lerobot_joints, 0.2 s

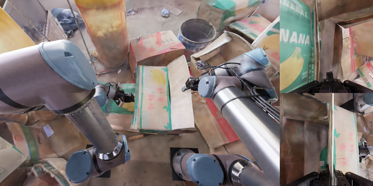R joints -90 -79 -128 -62 125 3, 374 -229 380, 1 58 -82, 3 82 58, 5. L joints -68 -116 -138 -51 41 220, 381 49 162, -7 -84 -54, 2 -55 84, 0. Camera 82 0 945, 42 3 -91, 3 -100 -1
{"right_j1.pos": -89.9, "right_j2.pos": -79.4, "right_j3.pos": -127.5, "right_j4.pos": -62.5, "right_j5.pos": 125.2, "right_j6.pos": 3.0, "right_grip.pos": 6, "left_j1.pos": -67.8, "left_j2.pos": -115.7, "left_j3.pos": -137.9, "left_j4.pos": -51.2, "left_j5.pos": 41.3, "left_j6.pos": 220.0, "left_grip.pos": 0}

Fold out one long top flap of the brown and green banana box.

{"right_j1.pos": -89.9, "right_j2.pos": -79.4, "right_j3.pos": -127.5, "right_j4.pos": -62.5, "right_j5.pos": 125.2, "right_j6.pos": 3.0, "right_grip.pos": 0, "left_j1.pos": -69.2, "left_j2.pos": -116.9, "left_j3.pos": -138.8, "left_j4.pos": -45.5, "left_j5.pos": 40.4, "left_j6.pos": 217.4, "left_grip.pos": 0}
